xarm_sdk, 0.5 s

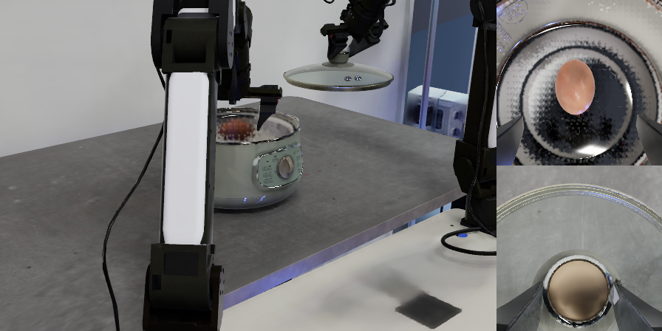R 410 -372 228, 61 -10 -79, -17 -98 0, 45. L 366 -55 142, 36 -34 -87, -70 -72 -1, 78. Camera -471 596 457, 73 -59 -35, -63 -78 0
right.set_servo_cartesian([410.3, -372.0, 227.5, -179.7, -38.1, -10.1])
right.set_gripper_position(434)
left.set_servo_cartesian([366.1, -54.6, 141.9, -179.6, -29.7, -44.3])
left.set_gripper_position(755)

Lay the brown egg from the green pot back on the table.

right.set_servo_cartesian([418.2, -373.5, 243.3, -180.1, -41.7, -9.5])
right.set_gripper_position(0)
left.set_servo_cartesian([386.0, -69.9, 97.6, -179.7, -29.5, -41.1])
left.set_gripper_position(668)
